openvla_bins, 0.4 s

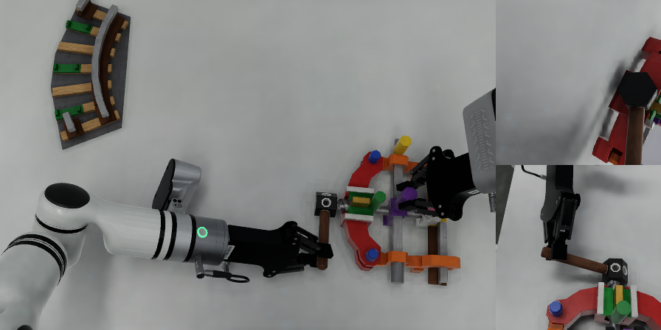R 205 39 721, -52 31 79, -1 -94 35, 18. L 93 118 738, 92 17 36, 38 -68 -63, 15. Camera 790, 0 -35 -93

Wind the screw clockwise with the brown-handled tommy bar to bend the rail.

129 128 128 128 128 128 0 130 138 112 118 133 124 0
